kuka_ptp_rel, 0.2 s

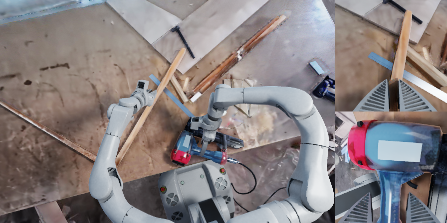R joints 48 -29 -122 -95 97 -61 30, 301 -43 72, -46 25 -85, 75 -41 -52, 68. L joints -12 48 62 -85 -76 58 -2, 673 123 120, 43 -41 -80, -55 -82 13, 17. Camera 219 175 1300, 26 -8 -96, -29 -96 0

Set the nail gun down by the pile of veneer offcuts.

R: PTP_REL {A1 -1.13, A2 0.21, A3 0.01, A4 -0.12, A5 0.44, A6 0.66, A7 -1.41}
R: GRIP(67.6)
L: PTP_REL {A1 -0.16, A2 3.37, A3 0.84, A4 0.00, A5 2.44, A6 -1.32, A7 -4.93}
L: GRIP(2.3)
